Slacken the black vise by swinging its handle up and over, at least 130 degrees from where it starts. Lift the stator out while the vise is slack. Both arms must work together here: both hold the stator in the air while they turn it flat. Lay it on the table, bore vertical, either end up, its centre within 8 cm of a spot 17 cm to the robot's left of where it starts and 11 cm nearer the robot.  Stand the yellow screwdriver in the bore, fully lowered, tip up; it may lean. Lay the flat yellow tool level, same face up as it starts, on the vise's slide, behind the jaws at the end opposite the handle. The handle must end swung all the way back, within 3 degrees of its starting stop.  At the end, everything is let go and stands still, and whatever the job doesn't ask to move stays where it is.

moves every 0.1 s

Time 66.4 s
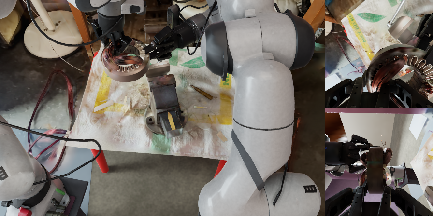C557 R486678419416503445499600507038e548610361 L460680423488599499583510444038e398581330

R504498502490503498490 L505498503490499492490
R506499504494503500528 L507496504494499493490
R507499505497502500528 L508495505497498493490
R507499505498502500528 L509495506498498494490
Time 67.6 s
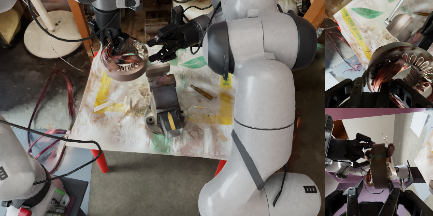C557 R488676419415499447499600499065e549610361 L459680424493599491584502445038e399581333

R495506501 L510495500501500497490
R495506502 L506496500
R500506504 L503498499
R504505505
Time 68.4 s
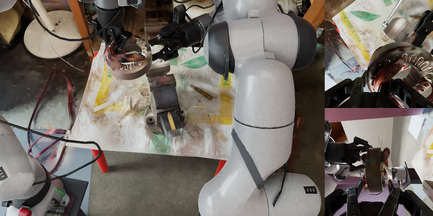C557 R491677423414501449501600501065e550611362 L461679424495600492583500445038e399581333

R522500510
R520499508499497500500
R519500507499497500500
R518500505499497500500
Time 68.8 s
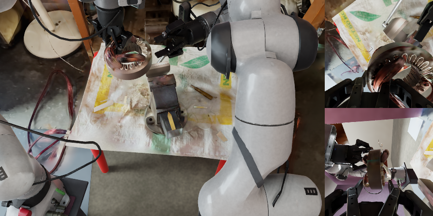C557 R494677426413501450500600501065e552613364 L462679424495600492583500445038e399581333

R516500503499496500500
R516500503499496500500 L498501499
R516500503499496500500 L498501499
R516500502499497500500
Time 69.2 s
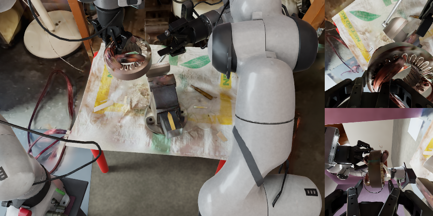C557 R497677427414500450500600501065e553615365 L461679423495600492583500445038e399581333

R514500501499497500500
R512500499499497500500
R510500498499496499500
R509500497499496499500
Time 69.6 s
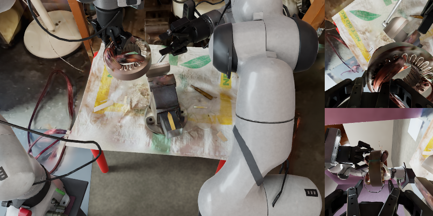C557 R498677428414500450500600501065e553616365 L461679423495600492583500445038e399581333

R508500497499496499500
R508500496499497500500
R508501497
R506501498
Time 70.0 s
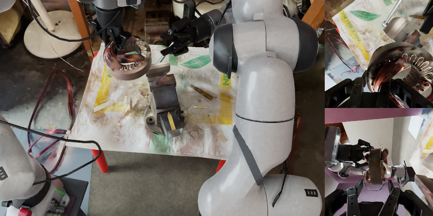C557 R499677427415500448500600500065e554617366 L461679423495600492583500445038e399581333

R504501499
hold
hold
hold
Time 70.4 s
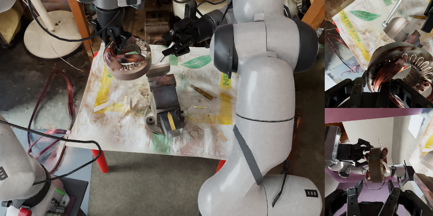C557 R500677427415500447500600500065e554617366 L461679423495600492584500445038e399581333

R498499500
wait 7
R502501500501500498500 L499504499500502500490
R504501500502500496500 L497509498
R510503501503501492492 L493521495499507501490
R514504502505502488492 L489532491498510501490
R519505503507503484486 L485541489497514502490
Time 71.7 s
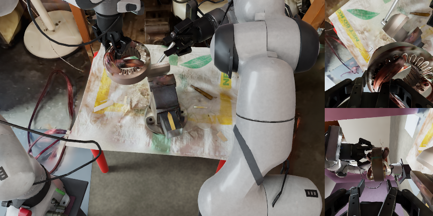C557 R503679427416506447506600502056e554616365 L460684422495600492581499442038e399581333

R521505503508503481491 L482547488497515502490
R518504502507503482493 L482542491497514502490
R518505502507503482490 L482543491497515502490
R518507501508503481490 L482543492497515502490
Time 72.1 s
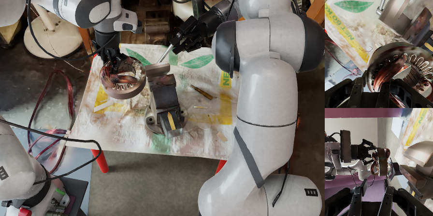C557 R510680429418525448523597509041e554612362 L457697418493599490574498432038e400581334

R517508501507504483494 L483538493497514502490
R517508501507504482491 L482541491497515503490
R518509502507504481491 L481543490497515503490
R517508501507504483491 L481540490497514503490
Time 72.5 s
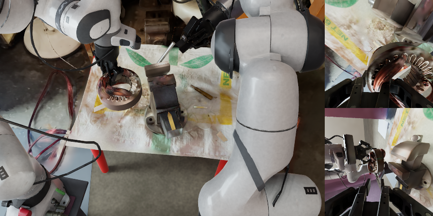C557 R515683431423543452540590515029e553607359 L454708415491599490565498424038e403581336

R516509503507504482490 L481543489496515503490
R517510505508504481490 L481545489496516503490
R515509504507504483490 L482540491496514503490
R514509506507504483490 L484544492496514504490
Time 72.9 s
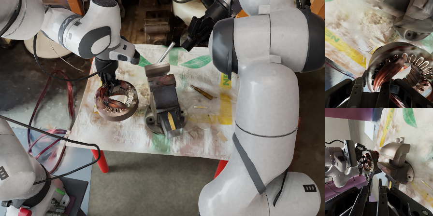C557 R520686435432559457556580521017e551604355 L452720413489599489556497417038e407582340

R513511509508504482490 L486547493495515504490
R512510508507503484494 L488542494495513504490
R509511511508503482494 L490546494495513504490
R508512514508503480494 L494549494494513503490
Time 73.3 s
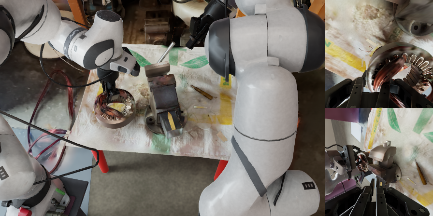C557 R524689439443573463570567525005e548602353 L450731414486599490547498412038e415584346

R506510511507503484495 L496539493495511502490
R503509513507503482500 L496536493495509503490
R503510517508504480500 L495533493495508503490
R501511521510504477500 L494527493495507503490
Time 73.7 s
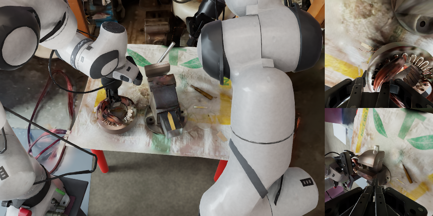C557 R524692445458585470582550528002e544601352 L452741414485598490541497409038e423587352

R498511524511503476490 L492524493495505502490
R495510524511503475497 L490519492495504502490
R493509525510503475498 L489515491495503502490
R493511524510503476500 L488510490495503502490
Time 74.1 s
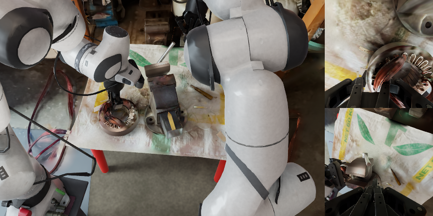C557 R521695453480596480592525530000e538601350 L453745415485598490540497408038e426589355

R494514525510503478500 L488508489495503502490
R497522523508503481500 L487507489495503503519
R500529521507502484500 L486508489495503503519
R503536516505502488500 L486508488495503503519
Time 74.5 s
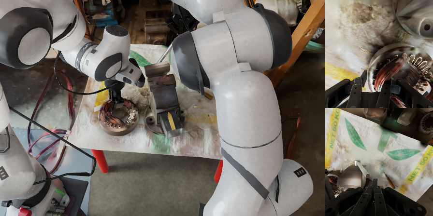C557 R518700458498599488595506529000e532603350 L454744416486599491539497408047e426589355

R505540513503501492500 L484510486495502503514
R507539508502501495500 L481514482495502504505
R508536506501501497500 L483515483495501504500
R507527503 L488510487497501503500
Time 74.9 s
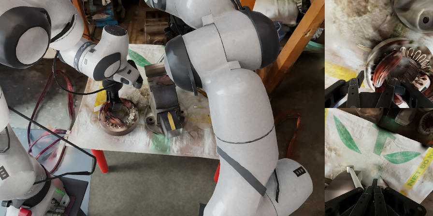C557 R518711460503599489596501529000e529607354 L451745413484598487537494407057e426589355

R505520502 L493503493
R504512501 L497490499
R503507500 L499480501
R502507499 L498467502501499500500
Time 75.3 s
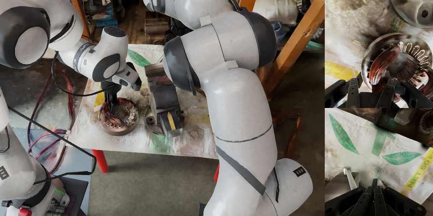C557 R519714461503599489596500529000e528608355 L450744411483597485537492408057e424588354

R502507499 L496457503502498500500
R502507499 L491451503502494499500
R502507498 L486450502503490498500
R501506498 L478453500503485497500
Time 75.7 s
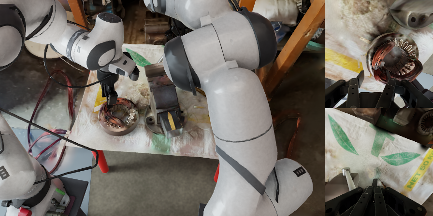C557 R520714461503599490596500528000e528608355 L448732412486598484542491410057e415584347

R500505497 L471457498503482496500
R498504496 L466461495503479496500
R497502496 L464464493503476495500
R496502496 L463465492503475495500
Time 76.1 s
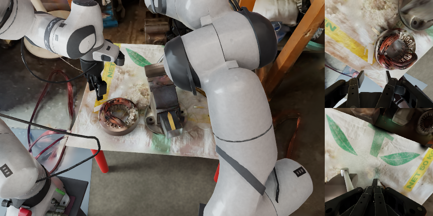C557 R520715462503599490596499528000e529608355 L439721412494598482559489420057e403581338

R496502496 L463466492503474494500
R496502496 L464466492503474494500
R496502496 L465467492504473494500
R496502496 L466467492504473494500
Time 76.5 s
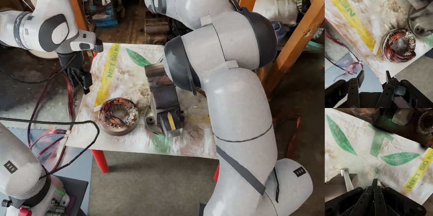C557 R520715462503599490596499528000e529608355 L429712411506598483577485438057e391582326

R496502496 L466467492503473495500
R496502496 L465467492503473495500
R496502496 L465468493503473495500
R496502496 L465469494503473495500
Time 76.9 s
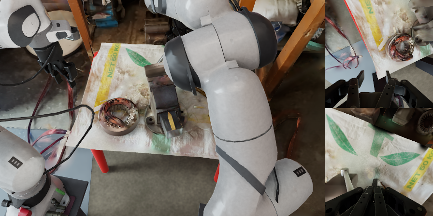C557 R520715462503599490596499528000e529608355 L418702409517598487589479459057e383584312

R496502496 L466471494503474495500
R496502496 L475479495502481497500
R496502496 L479482495502483497500
R496502496 L482485496501484498500
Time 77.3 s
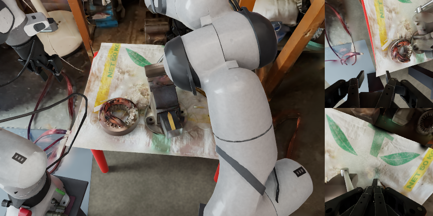C557 R520715462503599490596499528000e529608355 L411695408524597492594475476057e380588301

R496502496 L482486497501485498500
R496502496 L485489498501487499500
R496502496 L487491499501489499500
R496502496 L489492499500490499500
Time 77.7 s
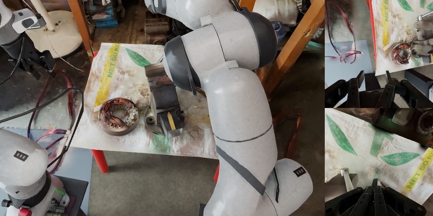C557 R520715462503599490596499528000e529608355 L407691407527596496595472486057e380590295

R496502496 L490494499500490500500
R496502496 L491494499500491500500
R496502496 L492495500500492500500
R496501496 L492494500500492500500
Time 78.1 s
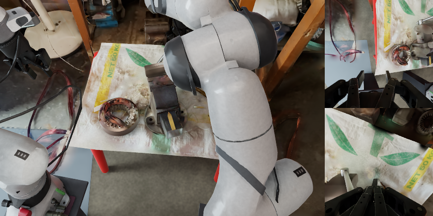C557 R520715462503599490596499528000e529608355 L404689407529596498595471491057e380592293

R496502496 L491494500500491499500
R496502496 L493495500500493499500
R496502496 L494497500500494500500
R496502496 L497498501500495500500
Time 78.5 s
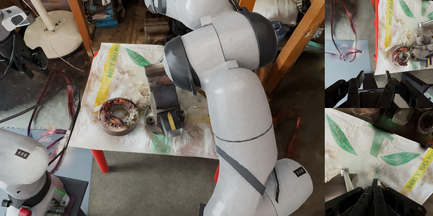C557 R520715462503599490596499528000e529608355 L403688407530596499595470495057e380592291

R496502496 L498500501499496500500
R496502496 L498500501499496501500
R496501496 L498500501499496501500
R496501496 L498500501
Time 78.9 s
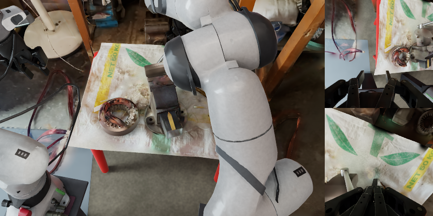C557 R520715462503599490596499528000e529608355 L403688407530595499595470497057e380593291

R496502496 L498500501
R496502496
R496501496
R496502496
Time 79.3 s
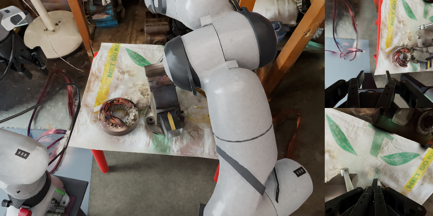C557 R520715462503599490596499528000e529608355 L402688407529596499596471499057e380593291

R496502496 L502500501
R496502496 L502500501
R496502496
R496502496
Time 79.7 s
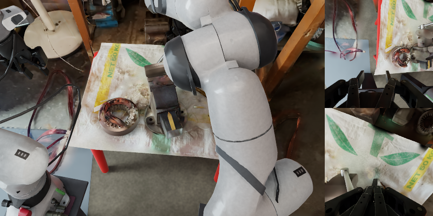C557 R520715462503599490596499528000e529608355 L402688407529596499596471498057e380593291

R496502496
R496501496
R495500495499501500500
R494498493499502501500
R488492490
R482486488
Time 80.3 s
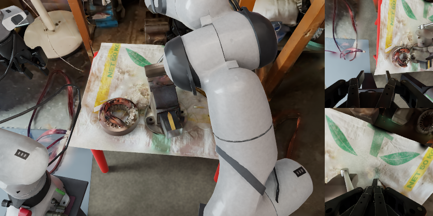C557 R520715461503599490596499526000e528608354 L402688407529596499596471498057e380593291

R471478484
R461472480
R453469478
R450470477
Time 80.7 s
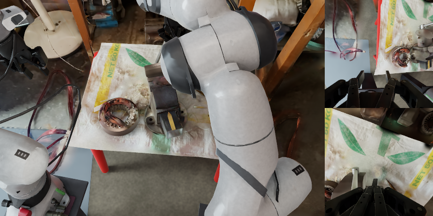C557 R510710459502600491597500526000e527606351 L402688407529596499596471498057e380593291

R463477481
R466480482
R467482483
R475484486
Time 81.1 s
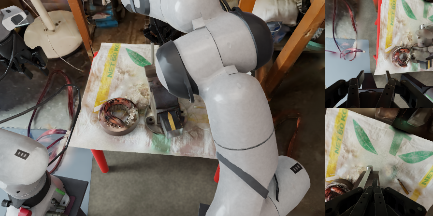C557 R498707454501600491597501526000e524604349 L402688407529596499596471498057e380593291

R471486485
R467488485
R474489488
R470493488
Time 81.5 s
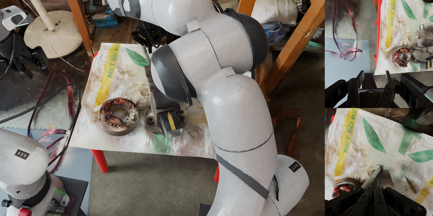C557 R488706451501600490597502526000e522604347 L402688407529596499596471498057e380593291

R468497489
R474497492
R471504493
R468510494
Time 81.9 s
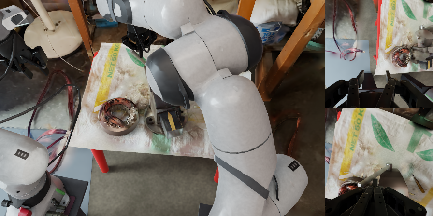C557 R480709446501599489597502526000e520605346 L402688407529596499596471498057e380593291

R475508498
R473514501
R472519503
R477515507
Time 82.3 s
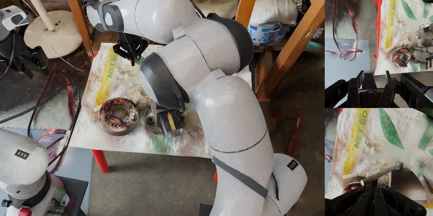C557 R472715441502599487596501526000e517607347 L402688407529596499596471498057e380593291

R478521510
R479526512503501500500
R484520514503501500500
R483526514503501500500
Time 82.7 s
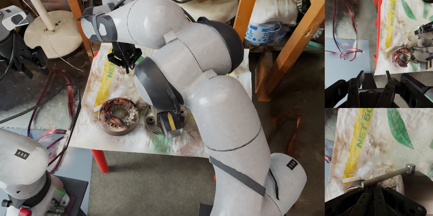C557 R467723439503599487596500526000e513610348 L402688407529596499596471498057e380593291

R482530513
R485523514
R485526514
R485529514
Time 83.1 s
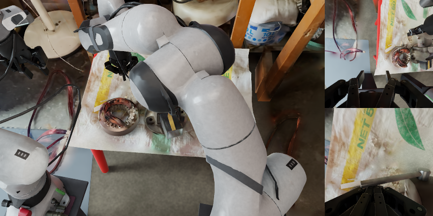C557 R463733438503599488596500526000e511615350 L402688407529596499596471498057e380593291

R490530515
R494531516
R498525517
R501520518
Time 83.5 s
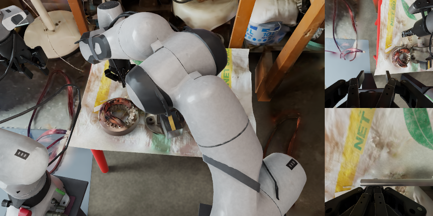C557 R462743438504599488597499526000e508619352 L402688407529596499596471498057e380593291

R502512518
R502506518
R501501517
R500498517
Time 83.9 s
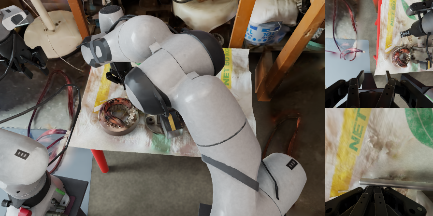C557 R463746438504599488597499526000e508621353 L402688407529596499596471498057e380593291

R500496517
R499496517
R499496517
R499496517
R499492517
R499488517
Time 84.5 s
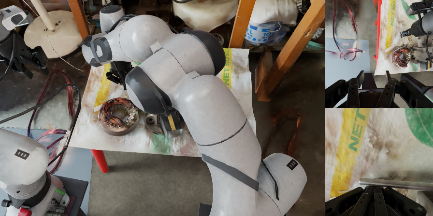C557 R463746438503599488597500525000e508621353 L402688407529596499596471498057e380593291

R500479517
R500470518
R502455522
R505442527
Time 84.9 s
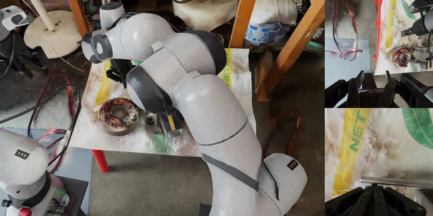C557 R463743439503599486597500524000e509620353 L402688407529596499596471498057e380593291

R513432533503499501514
R521427538504498500506
R534430541504497500509
R546438532501497498500
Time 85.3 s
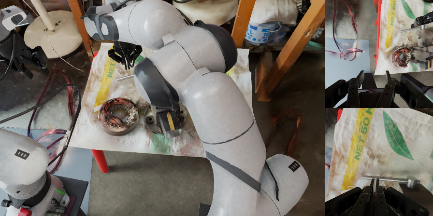C557 R468725451501600490597502523010e514617354 L402688407529596499596471499057e380593291

R551453520498495497510
R551464511496494496505
R548471505495493496500
R548476500495492495505
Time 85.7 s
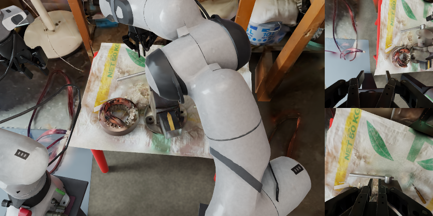C557 R482717457502599488597501526018e519615356 L402688407529596499596471499057e380593291

R549478497494490495505
R550479495493490495500
R552481492492488494500
R553484491491487494500
